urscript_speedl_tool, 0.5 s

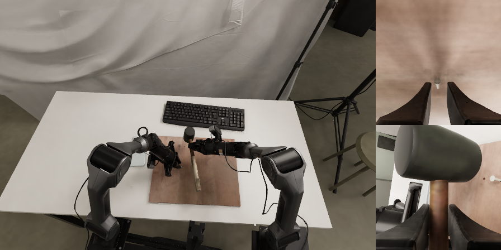R 30 841 451, -84 45 30, 50 85 13, 19. L -36 912 395, 47 88 -4, 5 2 100, 16. Camera 946, 1 83 56, 100 -1 0

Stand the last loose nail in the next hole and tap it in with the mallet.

speedl(in_tool([-0.023, 0.048, 0.007, -0.12, -0.06, 0.07]), a=5) # right
rq_move(255) # right
speedl(in_tool([-0.003, 0.000, 0.013, -0.02, 0.00, -0.03]), a=5) # left
rq_move(214) # left
